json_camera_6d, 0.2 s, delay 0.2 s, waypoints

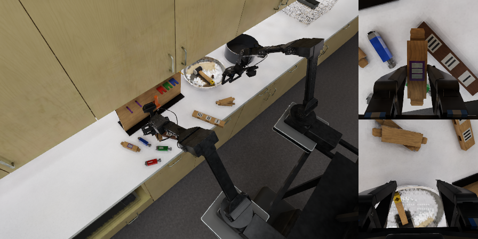R 290 -227 1273, -31 64 70, -77 26 -58, 64. L -128 68 1166, -13 28 95, 88 -40 24, 30. Camera 1132, 0 -52 -86
{"right": {"position": [0.290, -0.227, 1.273], "rotation": [0.555, 0.723, -0.411, -0.771, 0.262, -0.580], "gripper": 0.064}, "left": {"position": [-0.128, 0.068, 1.166], "rotation": [-0.450, -0.872, 0.194, 0.884, -0.403, 0.239], "gripper": 0.030}}

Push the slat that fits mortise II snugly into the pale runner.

{"right": {"position": [0.301, -0.184, 1.229], "rotation": [0.420, 0.694, -0.585, -0.852, 0.080, -0.518], "gripper": 0.065}, "left": {"position": [-0.058, 0.037, 1.173], "rotation": [-0.245, -0.944, 0.222, 0.968, -0.226, 0.111], "gripper": 0.016}}
